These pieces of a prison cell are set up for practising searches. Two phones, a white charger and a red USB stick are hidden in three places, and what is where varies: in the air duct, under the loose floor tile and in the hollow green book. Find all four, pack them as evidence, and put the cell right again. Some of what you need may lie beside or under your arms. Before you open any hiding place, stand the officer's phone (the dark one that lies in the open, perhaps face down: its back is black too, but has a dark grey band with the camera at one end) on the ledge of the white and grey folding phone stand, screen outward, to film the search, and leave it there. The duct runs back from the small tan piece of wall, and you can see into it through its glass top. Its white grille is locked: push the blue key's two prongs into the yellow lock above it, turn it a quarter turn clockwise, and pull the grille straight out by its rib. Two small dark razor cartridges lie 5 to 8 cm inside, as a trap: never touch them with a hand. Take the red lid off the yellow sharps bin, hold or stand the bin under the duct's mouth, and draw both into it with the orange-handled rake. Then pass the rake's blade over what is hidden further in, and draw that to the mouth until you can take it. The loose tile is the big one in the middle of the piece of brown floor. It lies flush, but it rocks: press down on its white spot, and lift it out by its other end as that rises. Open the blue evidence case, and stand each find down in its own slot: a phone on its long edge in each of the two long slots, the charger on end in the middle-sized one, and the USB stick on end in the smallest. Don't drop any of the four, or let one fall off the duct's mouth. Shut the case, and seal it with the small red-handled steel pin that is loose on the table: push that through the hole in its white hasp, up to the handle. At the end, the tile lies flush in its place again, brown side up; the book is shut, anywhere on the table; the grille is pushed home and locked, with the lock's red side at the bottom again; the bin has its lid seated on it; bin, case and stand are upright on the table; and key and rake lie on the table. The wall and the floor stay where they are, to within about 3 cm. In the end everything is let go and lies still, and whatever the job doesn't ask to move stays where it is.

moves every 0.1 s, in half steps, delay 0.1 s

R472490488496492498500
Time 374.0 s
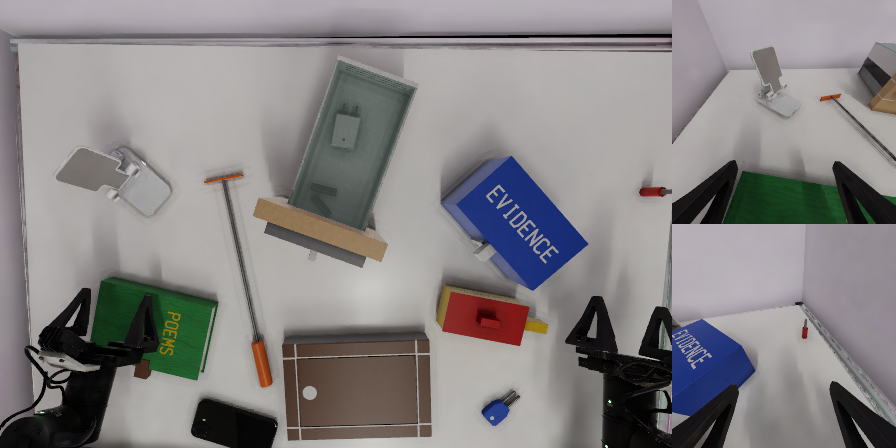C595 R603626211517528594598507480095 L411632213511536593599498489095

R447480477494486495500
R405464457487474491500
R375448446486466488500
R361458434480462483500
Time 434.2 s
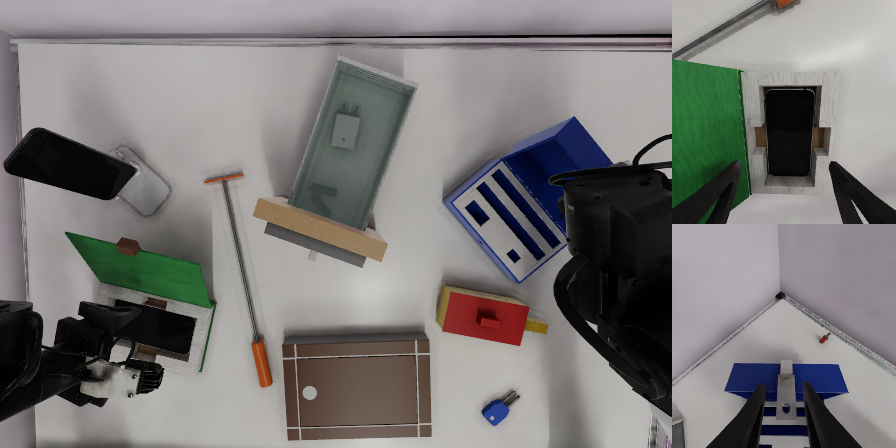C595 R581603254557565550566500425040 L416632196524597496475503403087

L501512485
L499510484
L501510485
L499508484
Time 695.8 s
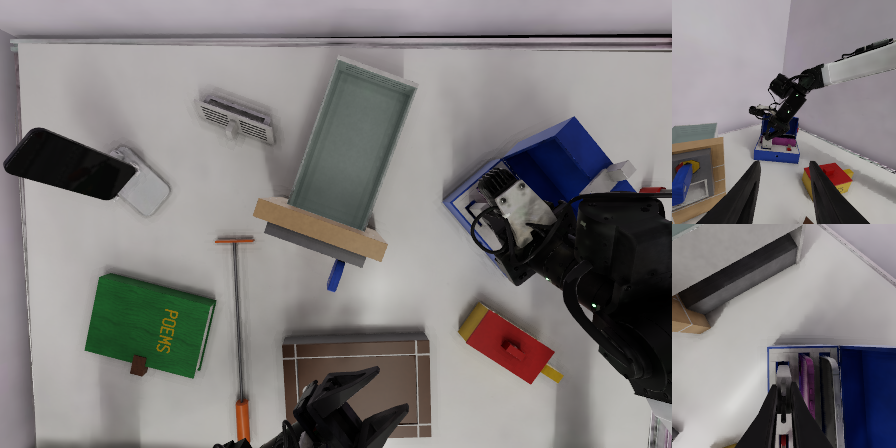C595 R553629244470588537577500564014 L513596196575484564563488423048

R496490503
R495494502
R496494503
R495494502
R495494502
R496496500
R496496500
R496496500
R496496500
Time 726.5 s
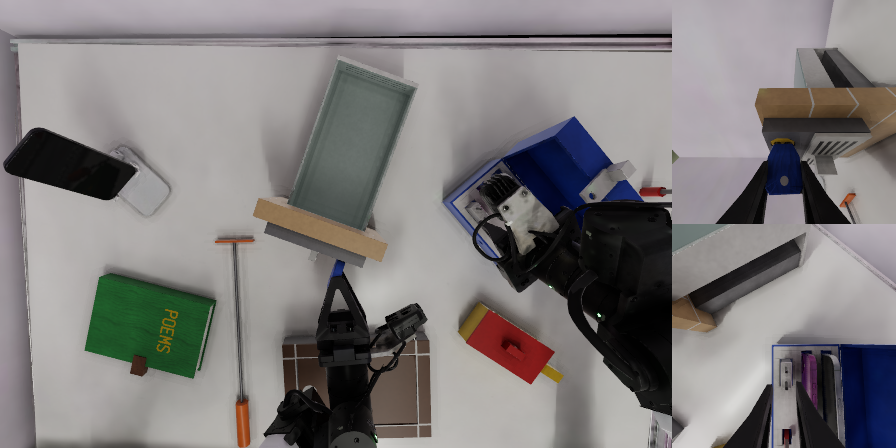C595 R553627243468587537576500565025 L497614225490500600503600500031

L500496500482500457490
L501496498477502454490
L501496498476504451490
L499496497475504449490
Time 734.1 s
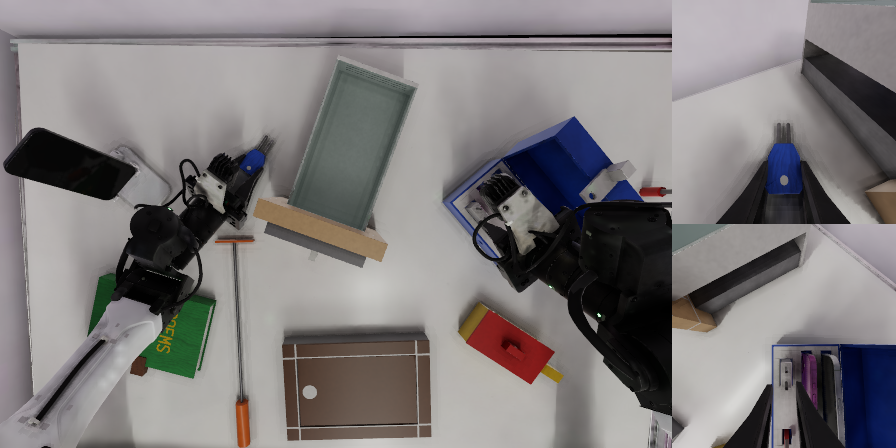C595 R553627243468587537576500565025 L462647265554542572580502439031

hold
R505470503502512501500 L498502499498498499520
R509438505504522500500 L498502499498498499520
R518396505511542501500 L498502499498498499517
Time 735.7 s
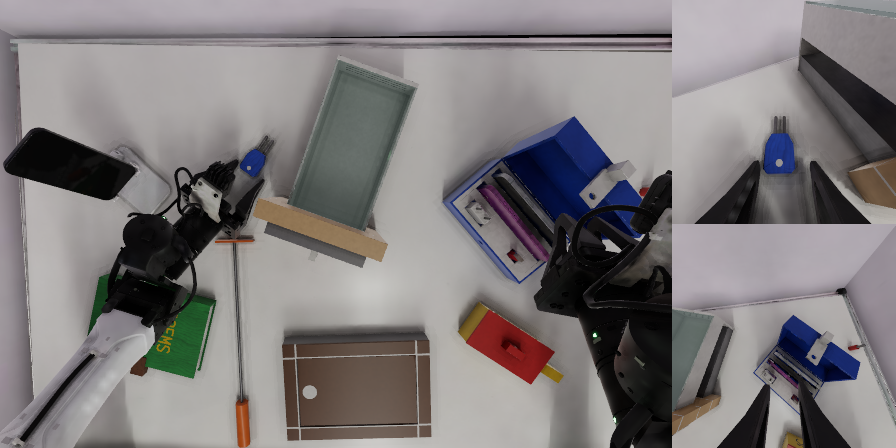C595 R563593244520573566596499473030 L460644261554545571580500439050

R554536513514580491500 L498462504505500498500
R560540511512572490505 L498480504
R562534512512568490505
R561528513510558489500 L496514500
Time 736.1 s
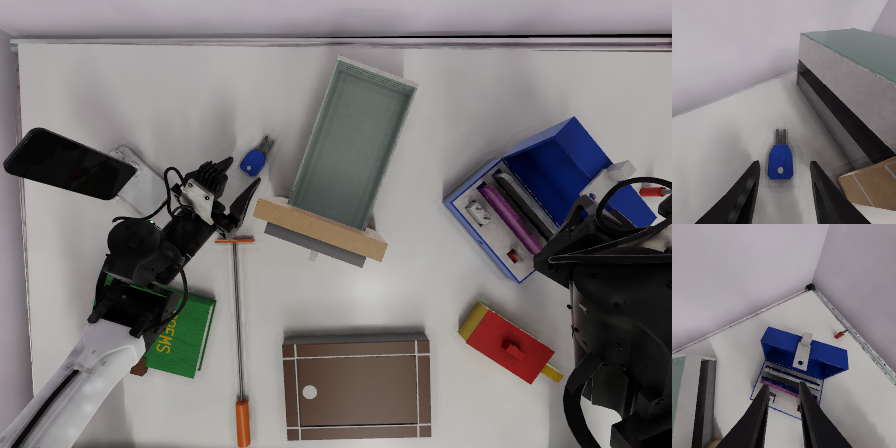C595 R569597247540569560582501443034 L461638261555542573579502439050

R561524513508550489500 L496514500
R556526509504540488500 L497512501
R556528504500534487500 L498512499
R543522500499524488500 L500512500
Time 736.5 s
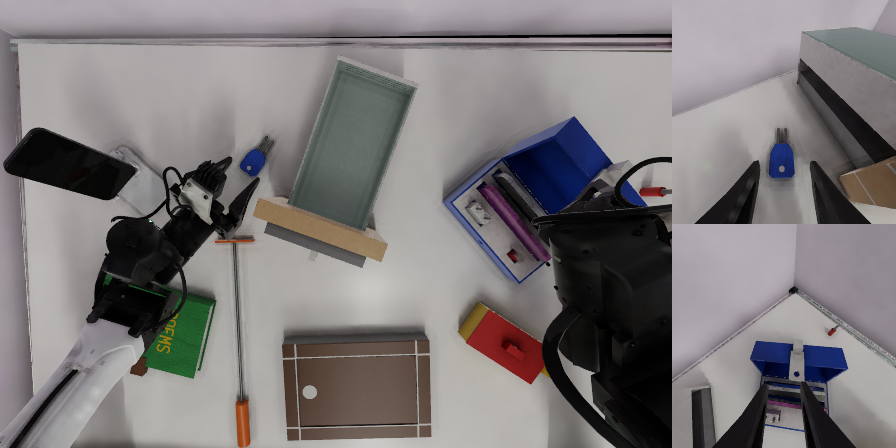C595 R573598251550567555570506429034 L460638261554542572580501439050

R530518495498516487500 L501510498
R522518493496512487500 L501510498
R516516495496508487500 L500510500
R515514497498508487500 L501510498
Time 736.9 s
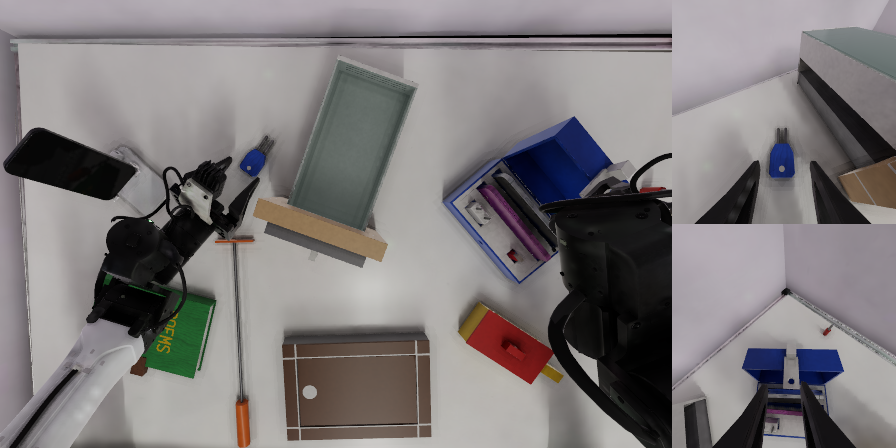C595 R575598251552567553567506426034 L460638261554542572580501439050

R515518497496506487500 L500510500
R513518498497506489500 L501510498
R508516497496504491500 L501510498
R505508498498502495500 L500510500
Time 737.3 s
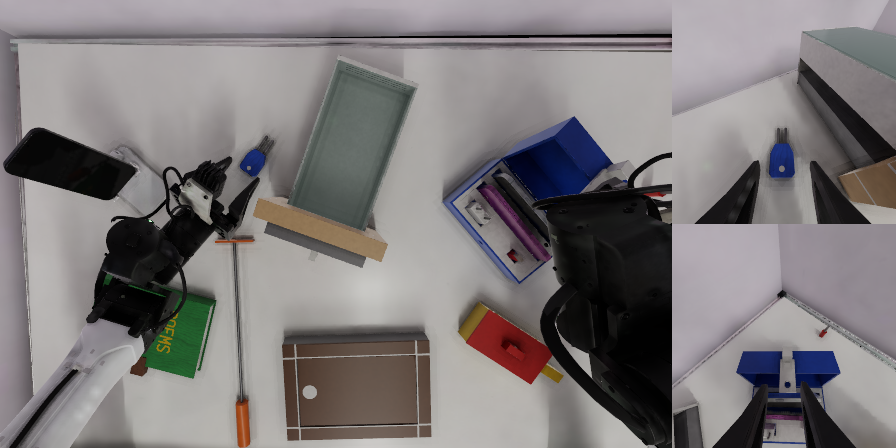C595 R577600250557565550566501424034 L460638261554542572580501439050

L500510500
R500490500 L500508500
R497490501
R497492501
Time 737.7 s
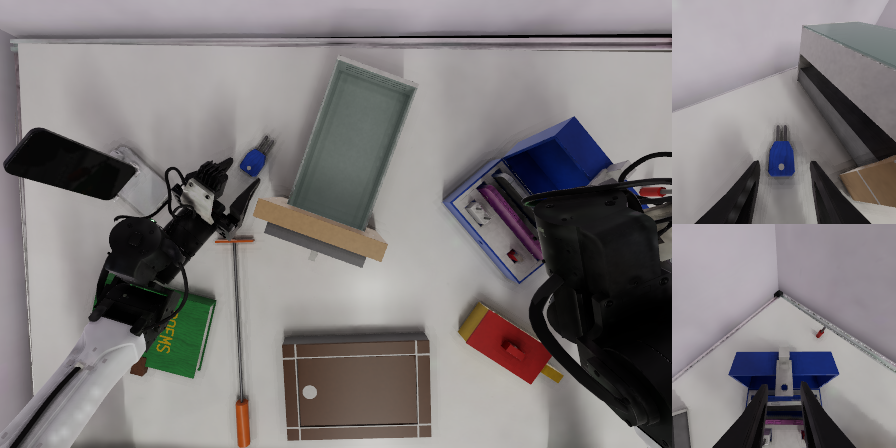C595 R578601250558564549565499424034 L460640261554543572580501439050

R497492501
R499492502 L502496501
R497492501
R497492501 L502496501
R497492501
R500492500
R500492500
R500494500
R498492499
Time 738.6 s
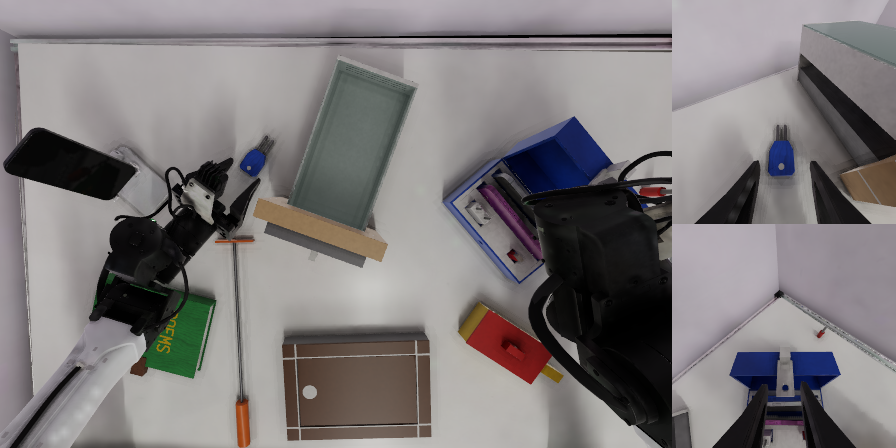C595 R577601251558564550565500424034 L460640261554543572580501439050

R499492497
R510504507
R521516516
R529530526
R535538532
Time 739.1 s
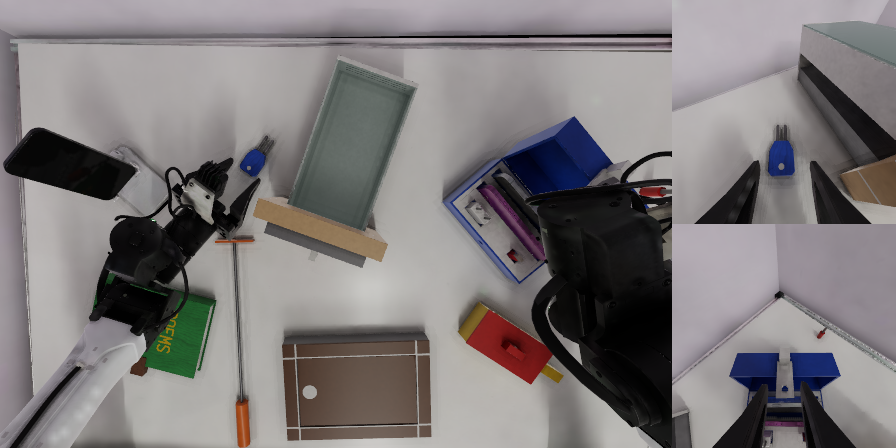C595 R579602251559564550565500424034 L460640261554543572580501439050

R532536535
R523530530
R511524526
R507524522
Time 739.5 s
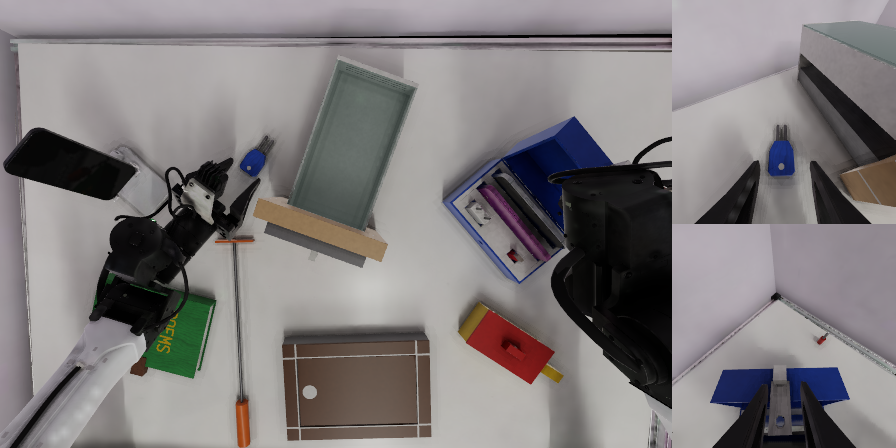C595 R585607255559563550564500423034 L460640261554543572580501439050

R507524517
R507524517
R509526514
R508524515
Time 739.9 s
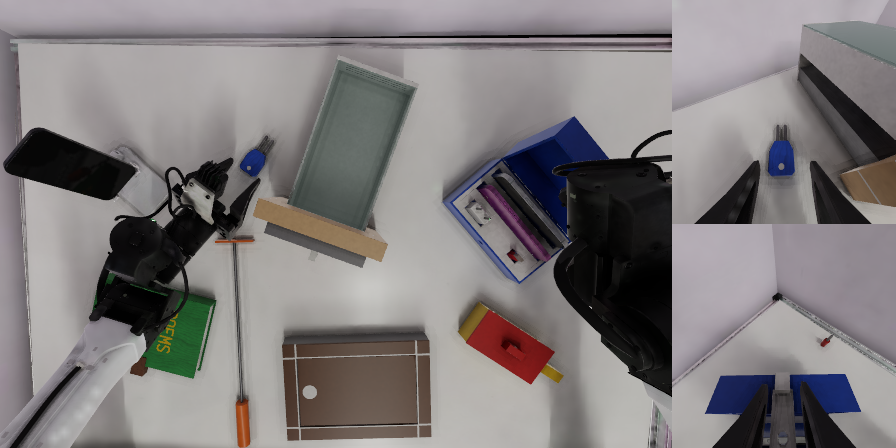C595 R586608257559563551564501424034 L460640261554543572580501439050

R507524513
R503520511
R501520507
R500522504496498500495
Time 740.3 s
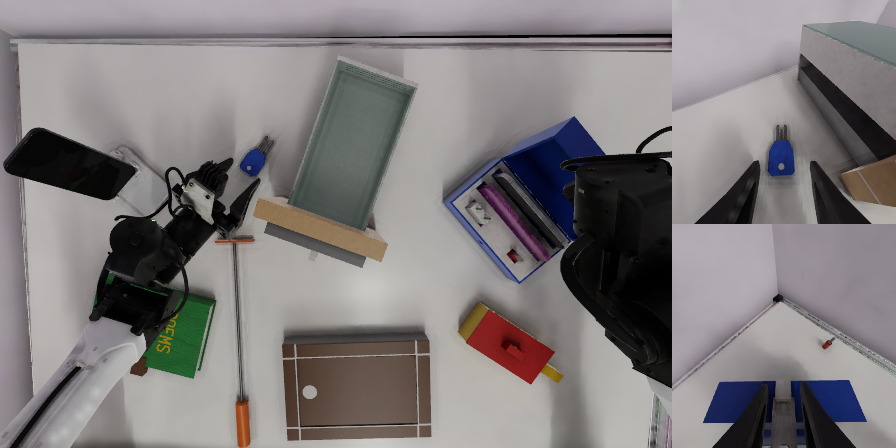C595 R587609258559563551565502424034 L460640261554543572580501439050

R500522504496498500495
R500522504496498500494
R498522504496500500494
R499520502496500500495
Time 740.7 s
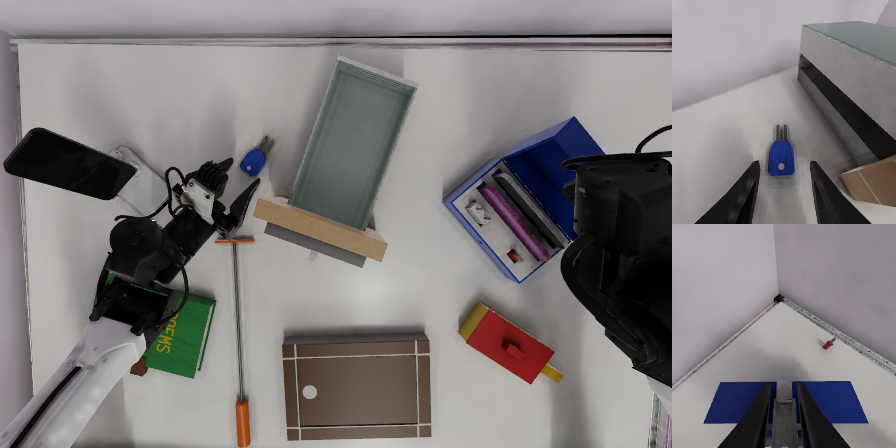C595 R587609258558563551565502424027 L460640261554543572580501439050

R502520501496500500494
R500518500496500500494
R502518501496500500494
R500516500496500498494
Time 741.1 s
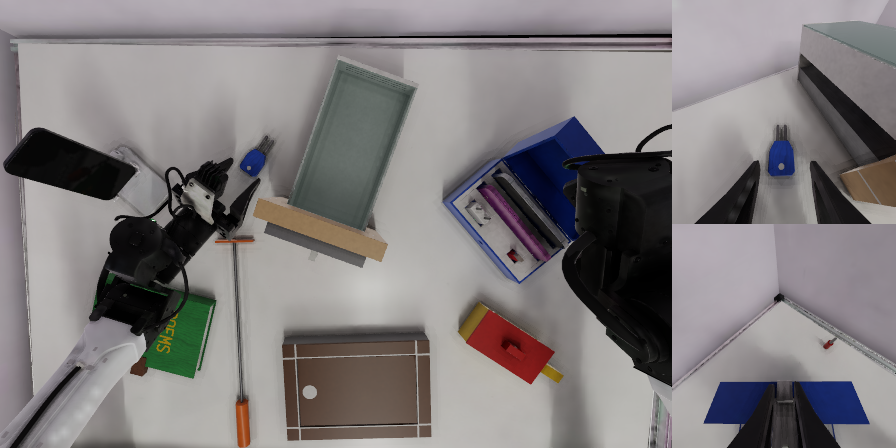C595 R587609258558564551565502424019 L460640261554543572580501439050

R499514502498500499494
R500504500500500500494
R497502501500500500494
R497502501500500500495
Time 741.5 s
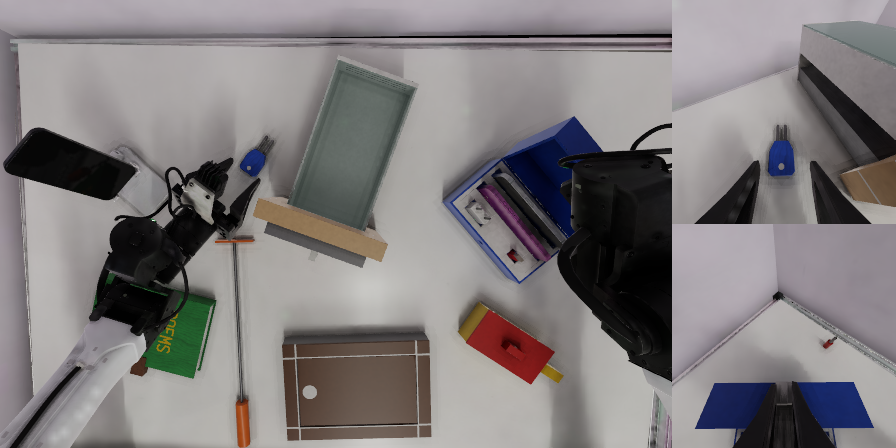C595 R587611258558564550565501424016 L460640261554543572580501439050

R497502501500500500495
R497502501500500500507
hold
hold
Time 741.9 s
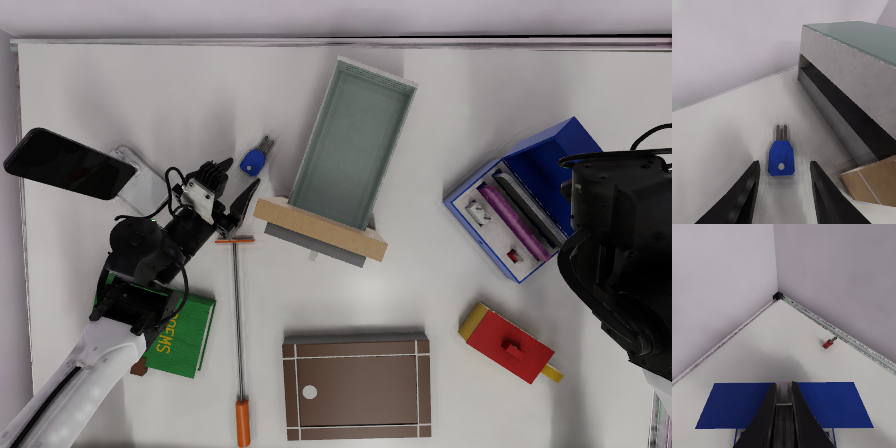C595 R587611258558564550565501424016 L460640261554543572580501439050

hold
R481490485499500502508
R464478470498500504500
R446474452495500506500
R427470433495502509500
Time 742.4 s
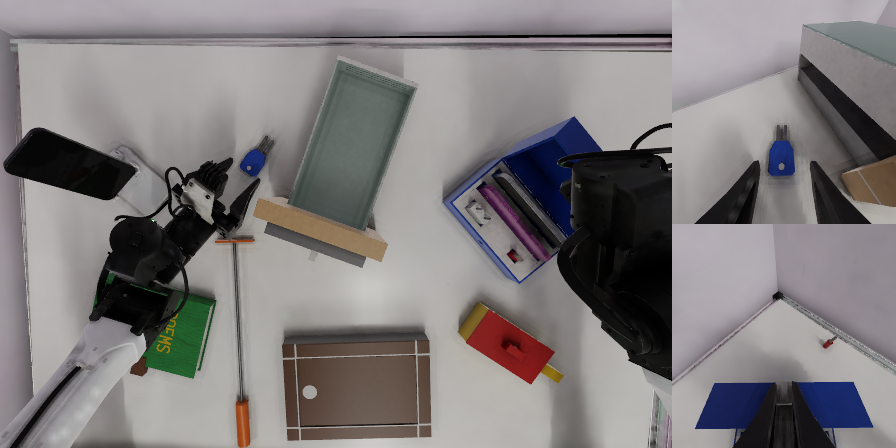C595 R586610257558564550564501423016 L460640261554543572580501439050

R423470431495500506500
R415482424494498508500
R411490420494498512500
R415494424493496514500
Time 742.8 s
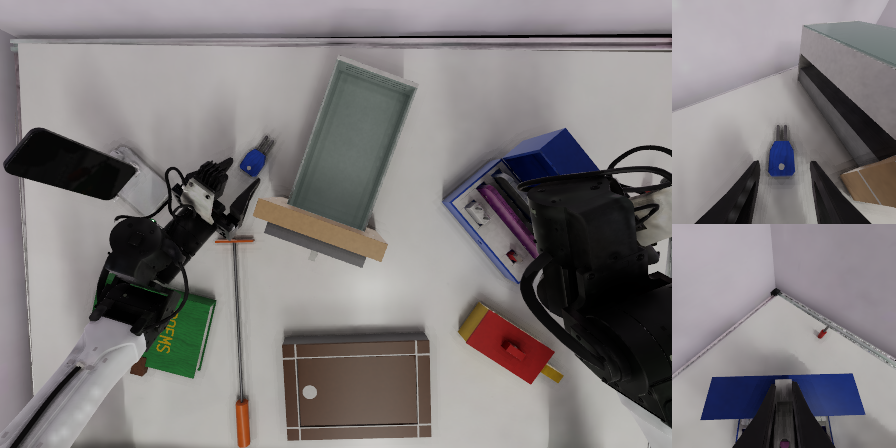C595 R579608251561563548563499422017 L460640261554543572580501439050

R409510419489496517500
R408522416488494519500
R419524426491496518500
R422538428490496520500
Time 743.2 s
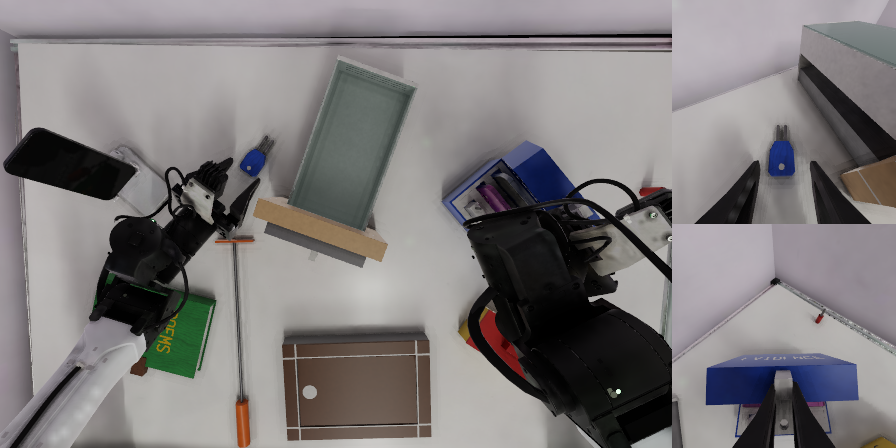C595 R568611242559566547564498423016 L460640261554543572580501439050

R427548433490498520500
R437546443492498520500
R444556448491498518500
R455556456491500518500
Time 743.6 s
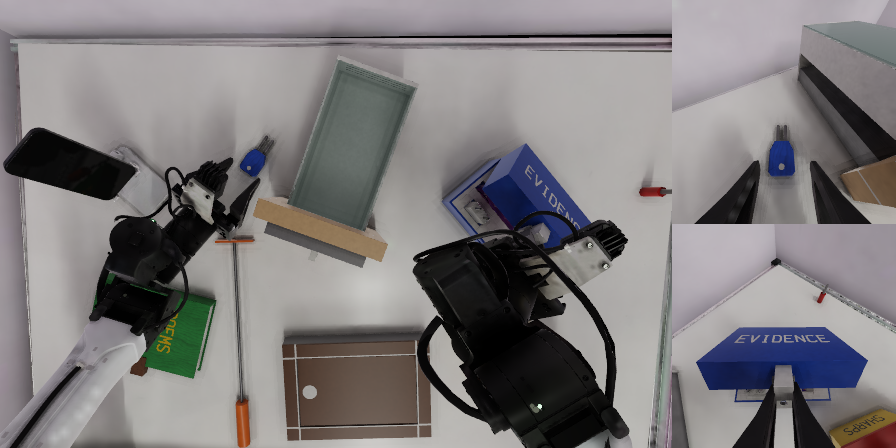C595 R559618235557569546564498423016 L460640261554543572580501439050

R462554465493500517500
R474542473494500515500
R482536479496500512500
R489528486497500510500
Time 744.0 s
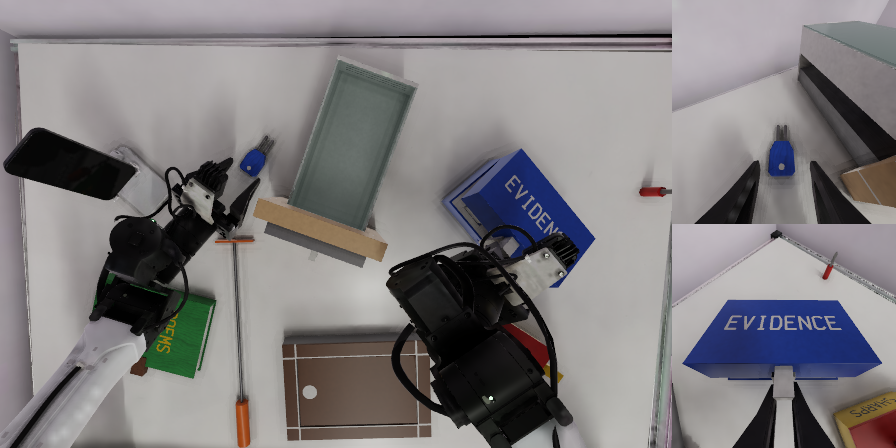C595 R554627230553573543565499424016 L460640261554543572580501439050

R490522488498500508500
R496514491498500508500
R497510494
R497512494
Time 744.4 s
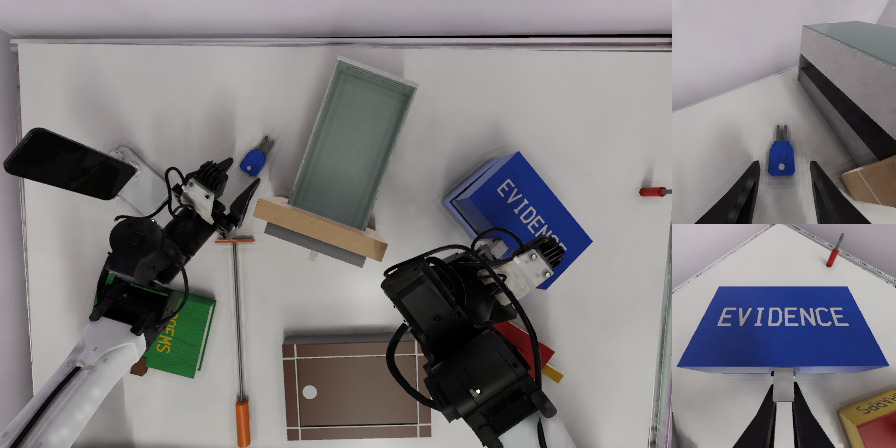C595 R553630229551575543565500424016 L460640261554543572580501439050

R497512494
R497514494
R498516495
R499512497
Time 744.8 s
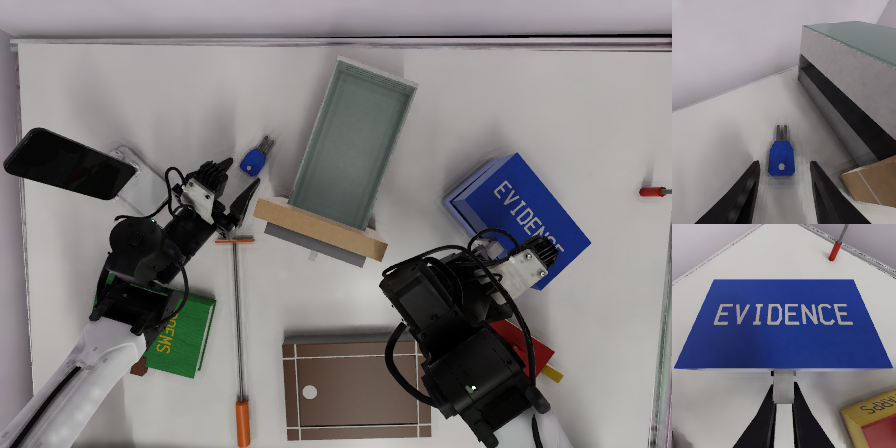C595 R553632229550575543565500424016 L460640261554543572580501439050

R499508497
R501504498
R501504498
hold
hold
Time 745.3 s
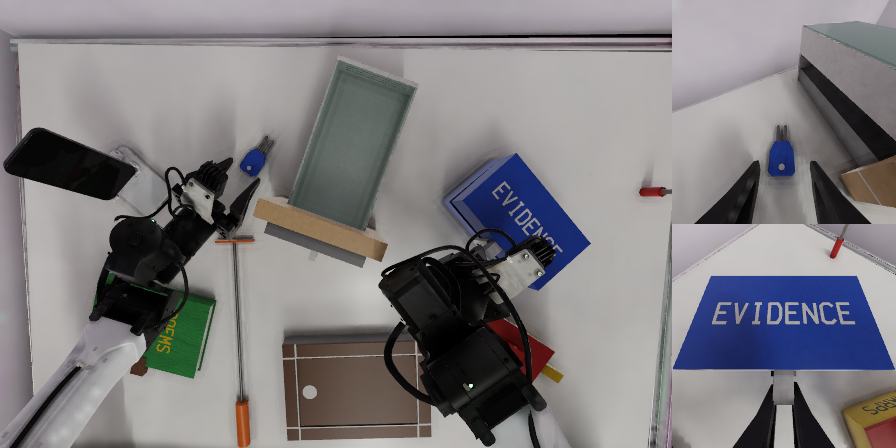C595 R552633229550576543565500424016 L460640261554543572580501439050

hold
R501496498
R503494499
R503492499
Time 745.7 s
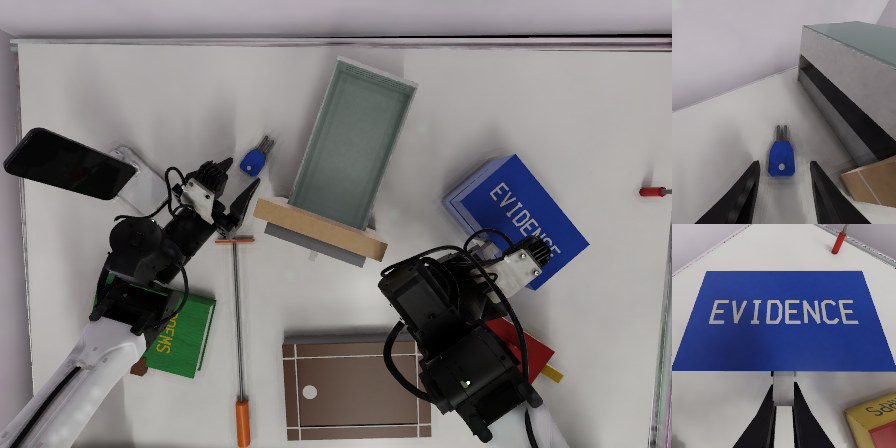C595 R552634228549576542565500424016 L460640261554543572580501440050

R503490499
R503490499
R503490499
R503496499
R503502499
R503504499
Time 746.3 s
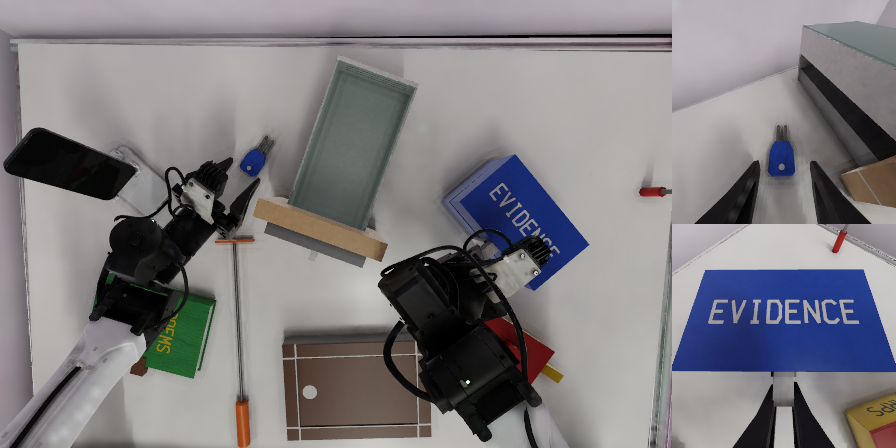C595 R552635228549576543565500424016 L460640261554543572580501440050

hold
hold
R504496502
R504494502
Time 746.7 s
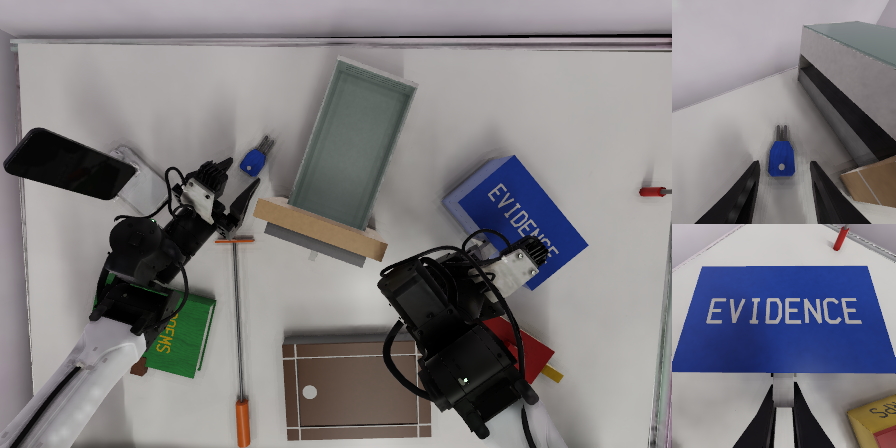C595 R552636228549576543565501424016 L460640261554543572580501440050

R504494502
R504494502
R504494502
R502494501
R502494501
R502494501
R502496501
R502496501
R502496501
R502496501500500500518
R502496501500500500518
R502496501500500500514
R496496498
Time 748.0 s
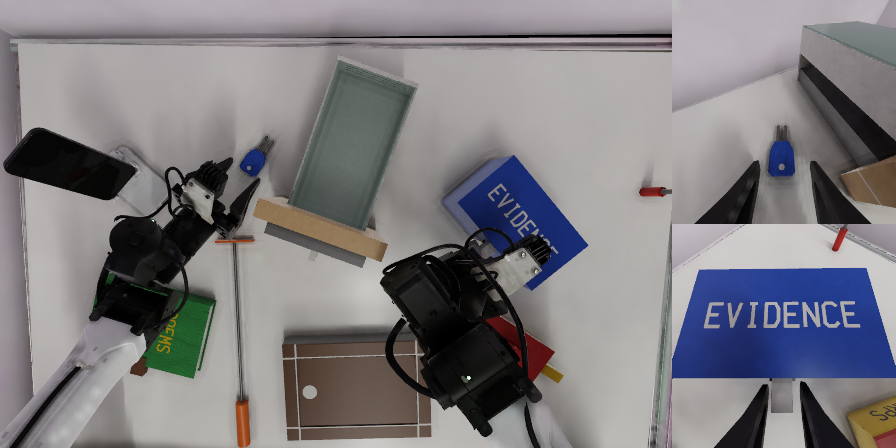C595 R553636229549576542564501423033 L460640261554543572580501440050

R492496498
R493496496
R495496497
R496496498
R486472488
R474446475
R494408454506492497500
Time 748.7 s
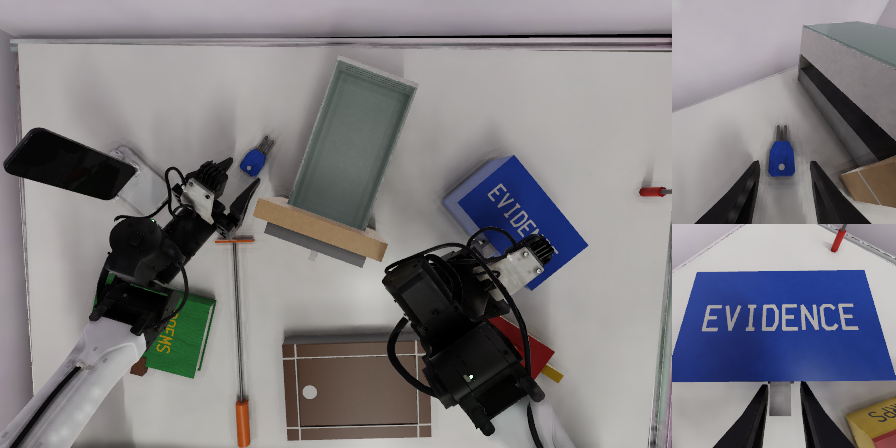C595 R553634228550576541564500423034 L460640261554543572580501440050

R516380434514484494500
R567372445520478488500
R600374477526474484500
R621408527530470482500
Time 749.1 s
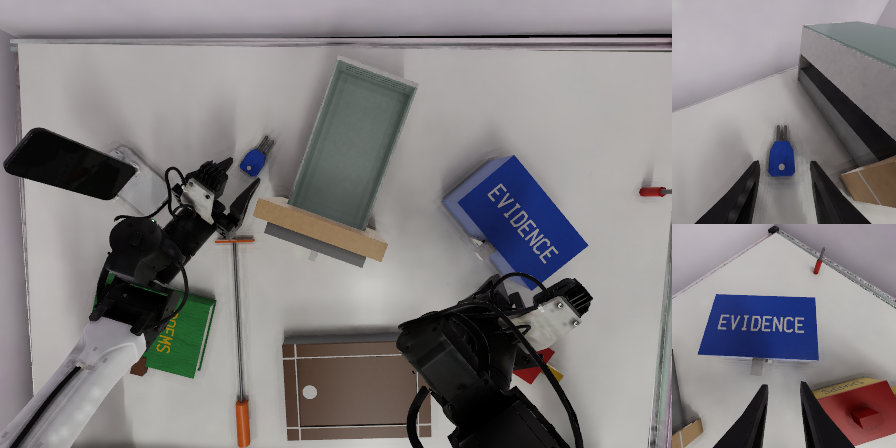C595 R559615217547572551571503430034 L460640261554543572580501440050

R634442559529470479500
R641470580528468476500
R634476594528464476500
R624484600532460478500
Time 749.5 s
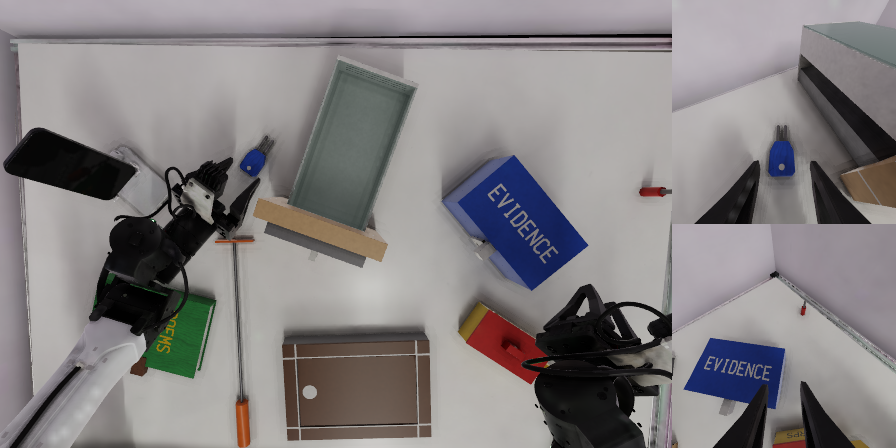C595 R585608221548562562578503437034 L460640261554543572580501440050

R616488606533456481500
R606514600533454484500
R597536595535452484500
R576564580535452484500
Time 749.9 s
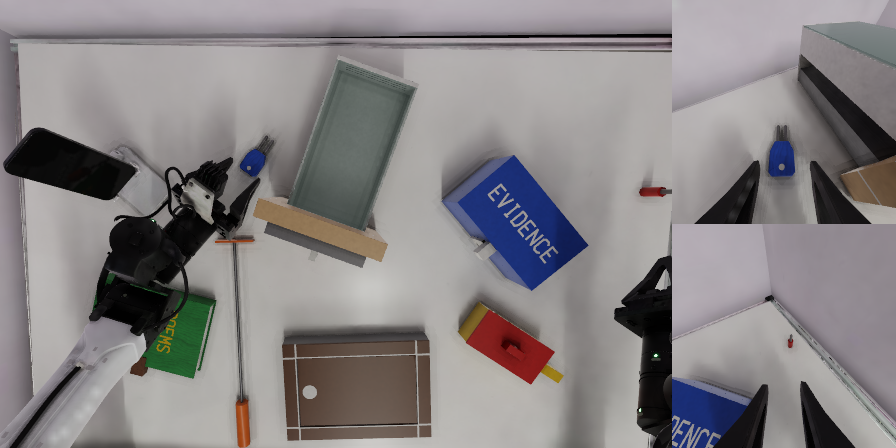C595 R609612229545552572584501446034 L460640261554543572580501440050

R557588568534454486500
R531602552530458486500
R515596540530462491500
R504564545531468493500
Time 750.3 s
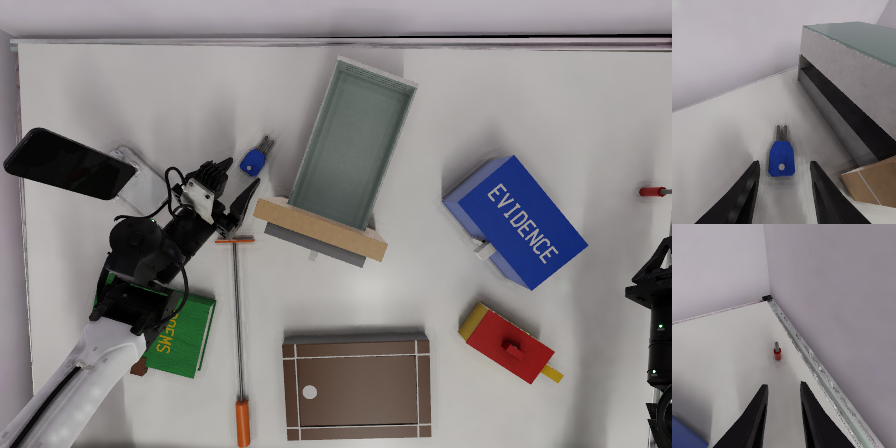C595 R621631233538546580591498458034 L460640261554543572580501440050

R501540550530474495500
R497516553527480496500
R496506552522484498500
R492494545519488499500
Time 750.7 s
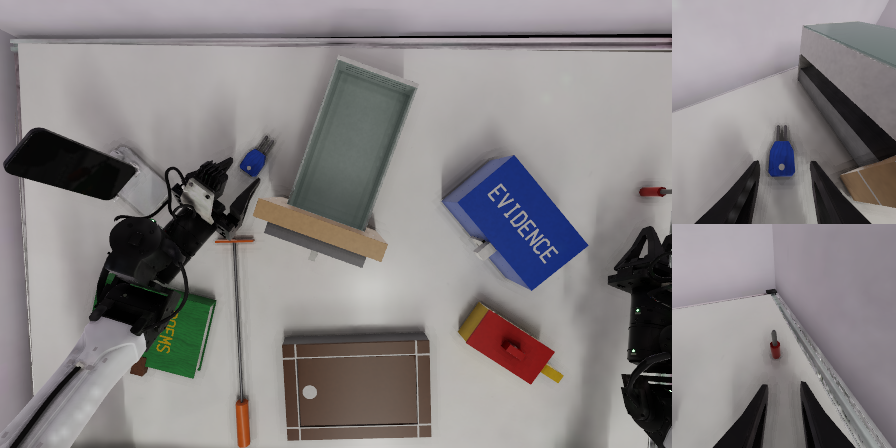C595 R623639236534541585593499464034 L460640261554543572580501440050

R491488538518488500500
R493494526513490500500
R492502520511490501500
R493506519509492500500
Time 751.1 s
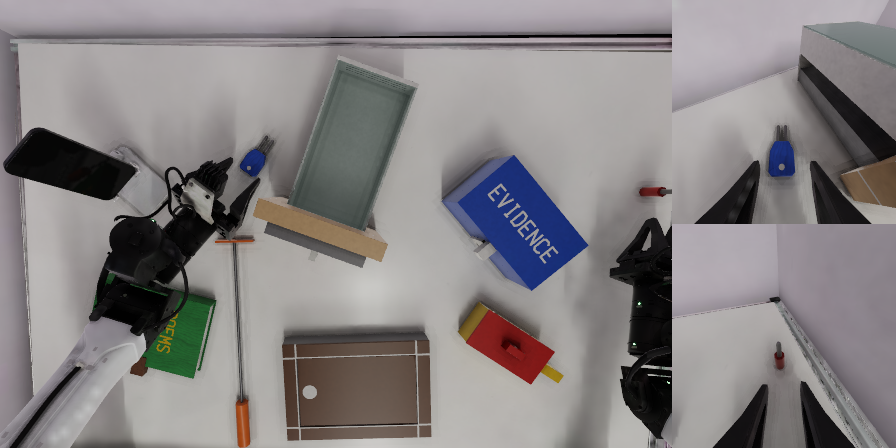C595 R622637239533537587594500465034 L460640261554543572580501440050

R493506517508492502500
R494506515506492501500
R496496512506494501500
R497488510507496499500
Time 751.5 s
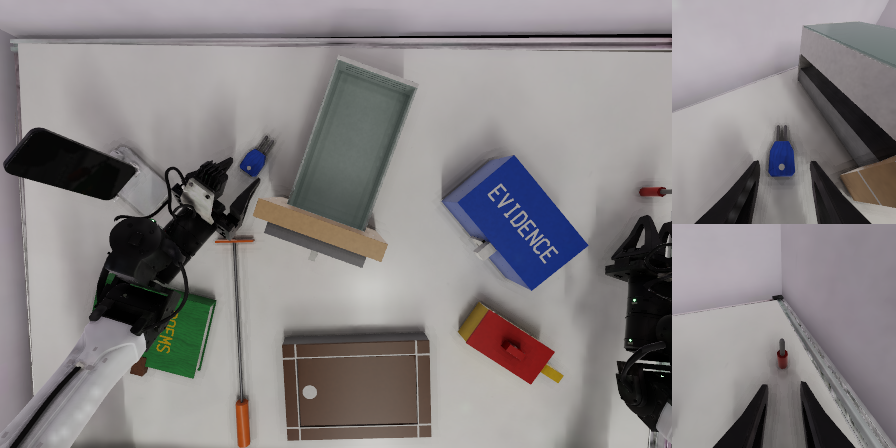C595 R622639240530536588595501468034 L460640261554543572580501440050

R499488506
R499496502
hold
R501504498
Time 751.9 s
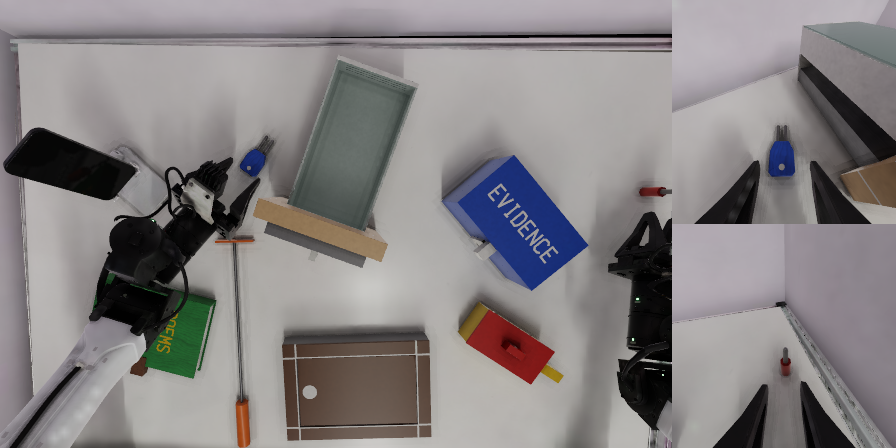C595 R622637241529533590595502469034 L460640261554543572580501440050

R501506498
R501506498
R501504498
R501504498
R501504498
R501504498
R501504498
R506516514
R512524529
R515532537
R515526523
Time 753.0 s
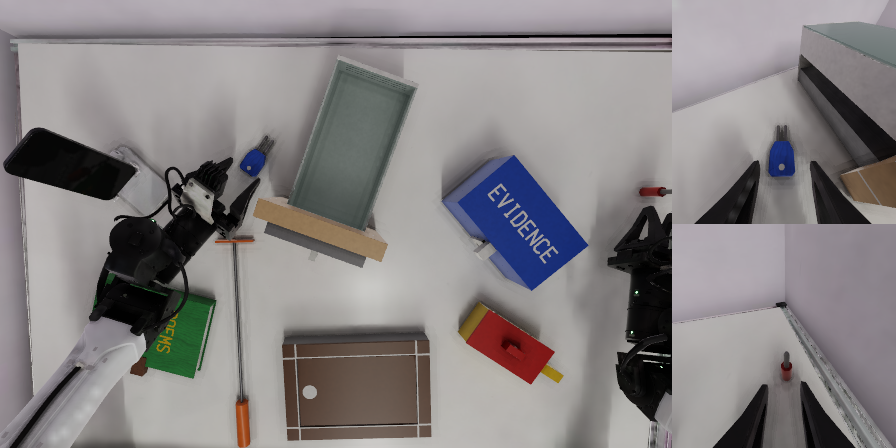C595 R623639245529533590595501468034 L460640261554543572580501440050

R510522519
R507516517
R505514521
R505518516
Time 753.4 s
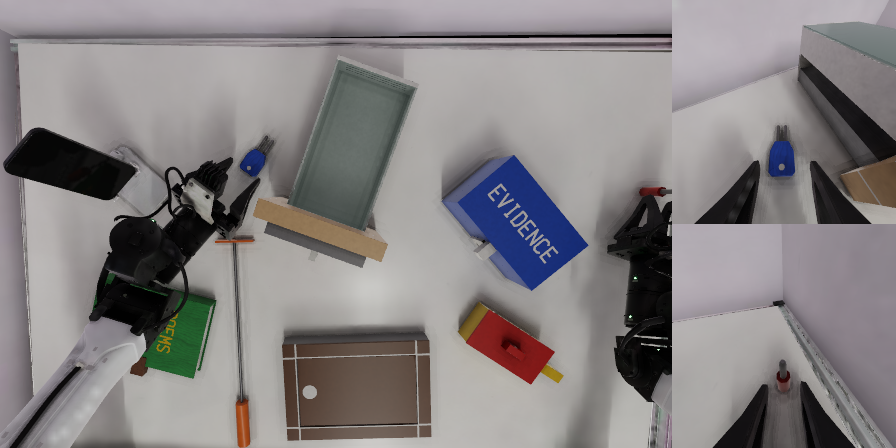C595 R625642249530533590595501468034 L460640261554543572580501440050

R504518513
R504516513
R504514513
R502514510
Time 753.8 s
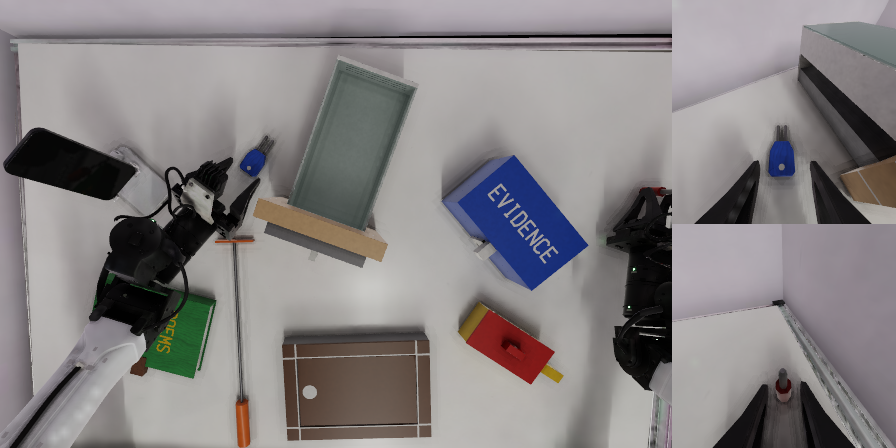C595 R625644251530533589595501468034 L460640261554543572580501440050

R502512505
R500510500
R501508498
R499506497
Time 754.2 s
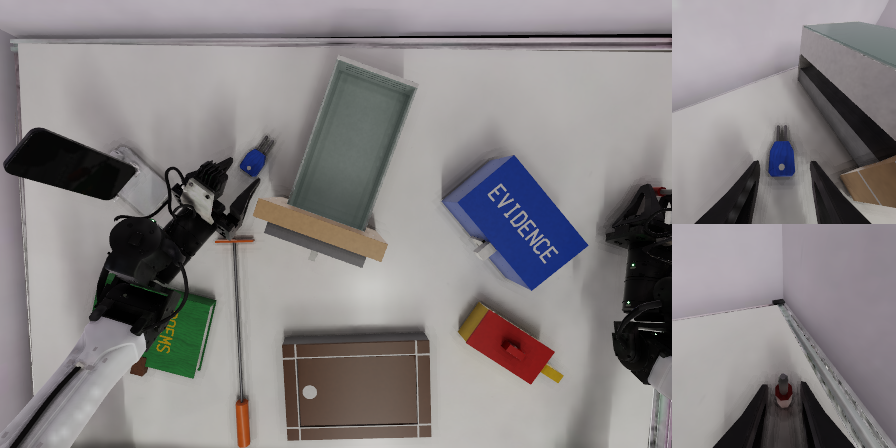C595 R626644252530533589595501468034 L460640261554543572580501440050

R499506497
R498506499
R498504499
hold
hold
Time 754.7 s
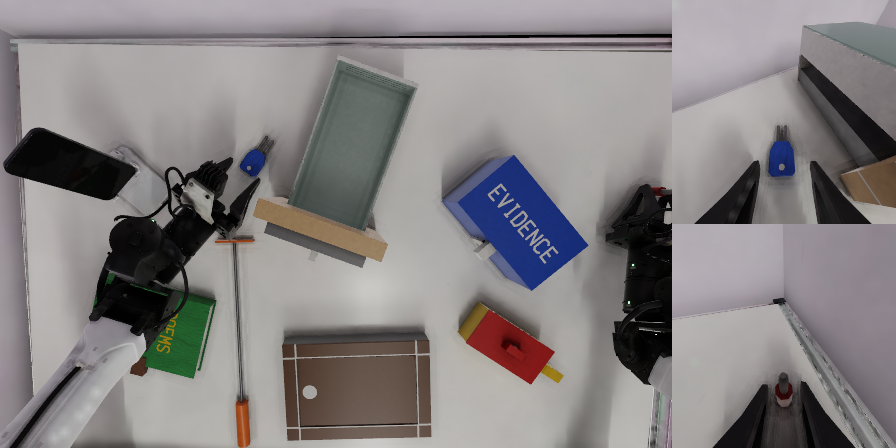C595 R625645252529534589595501469034 L460640261554543572580501440050

hold
hold
hold
R500500500500502500472
R500500500500502500472
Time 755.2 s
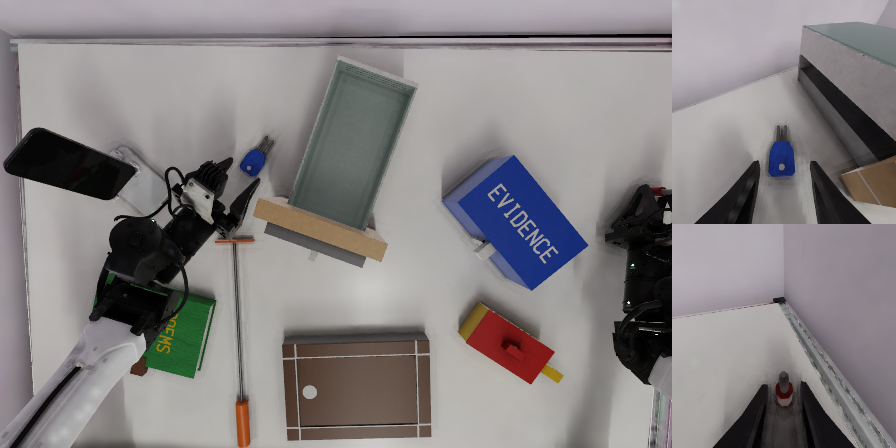C595 R625645252529534589595501469024 L460640261554543572580501440050

R500500500500502500482
R500498500500502500493
R500500500500502500493
R500500500500500500493
